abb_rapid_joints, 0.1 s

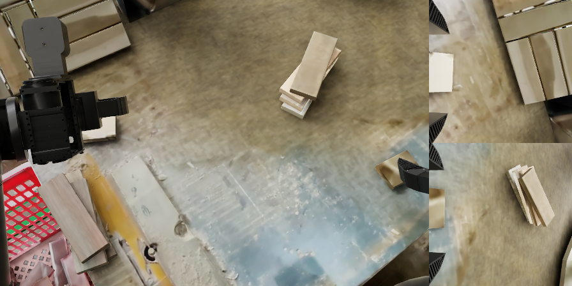R joints 47 -27 -72 -157 -102 77 -28, 253 -379 76, 68 -2 -73, -1 -100 1, 94. L joints -55 13 -25 -82 100 84 72, 585 60 68, 54 -20 -82, -34 -94 0, 94. Camera 158 46 670, 40 -21 -89, -47 -88 0
T_ROB_R: MoveAbsJ [47.3,-27.4,-71.7,-157.4,-101.8,77.3,-28.0], vmax, fine, tool0;
T_ROB_R: g_MoveTo 94.4;
T_ROB_L: MoveAbsJ [-54.5,12.6,-25.2,-82.4,100.1,84.4,71.9], vmax, fine, tool0;
T_ROB_L: g_MoveTo 94.4;

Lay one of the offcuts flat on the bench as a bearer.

T_ROB_R: MoveAbsJ [48.2,-28.4,-71.3,-156.5,-104.2,76.8,-30.4], vmax, fine, tool0;
T_ROB_L: MoveAbsJ [-54.5,12.6,-25.3,-82.4,100.1,84.3,72.1], vmax, fine, tool0;
